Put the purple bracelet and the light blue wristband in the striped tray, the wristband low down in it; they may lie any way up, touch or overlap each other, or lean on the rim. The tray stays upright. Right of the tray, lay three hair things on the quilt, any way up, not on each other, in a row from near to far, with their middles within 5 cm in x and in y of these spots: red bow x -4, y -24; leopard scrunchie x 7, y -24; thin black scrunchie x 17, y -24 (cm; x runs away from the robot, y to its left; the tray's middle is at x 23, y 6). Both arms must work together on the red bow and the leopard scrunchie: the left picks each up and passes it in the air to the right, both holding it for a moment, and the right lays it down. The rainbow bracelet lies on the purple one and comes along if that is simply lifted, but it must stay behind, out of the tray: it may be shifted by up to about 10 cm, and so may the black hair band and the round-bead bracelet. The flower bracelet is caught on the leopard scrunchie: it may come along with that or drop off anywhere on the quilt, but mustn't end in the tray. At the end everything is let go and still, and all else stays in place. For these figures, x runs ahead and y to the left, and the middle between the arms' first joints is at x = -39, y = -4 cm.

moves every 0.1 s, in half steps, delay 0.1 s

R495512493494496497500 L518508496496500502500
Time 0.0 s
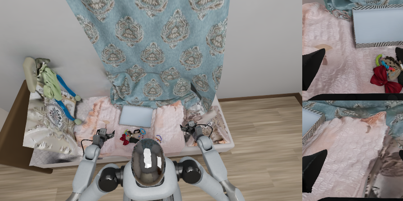C558 R571808388472559576594501533099e618761244 L409810375515559580598499482098e385765227

R489526485491492493500 L537518489494502501500
R477552470481484488485e556440543 L578528481490506501495e470482525
R470574455471478483485e572422569 L599540475484504504495e462486543
R467586449466474479477 L615544470482508504492
R465590447466474479485 L619542471482508502494
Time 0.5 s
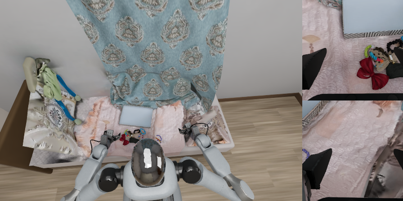C558 R566819381470573562589499545085e627751254 L423818371514567573598500481094e380764234

R464586451468474479480e551432623 L617542471484506503493e459508597
R464586451468474479486e548414653 L615542470483508506495e459508617
R474578453470476479480 L615546470481508506493
R480574454474480481486 L613544472482508504495
R489556465479484484491e501464602 L613546472484508503493e523552619
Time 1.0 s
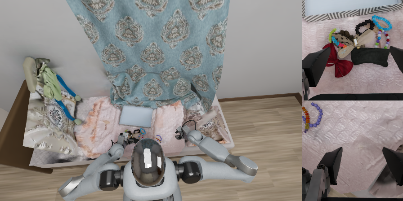C558 R557838370473590535578499563056e636737283 L452830363514579560597500476085e376771258

R495546471483488486500e496466588 L609548474484508504495
R506530482489492489500e496472560 L609548472481506506492
R511518489493496493500e499480534 L607548474481506506494e573562601
R510508497 L607550476483506506488
R504502500 L605552476483504506491
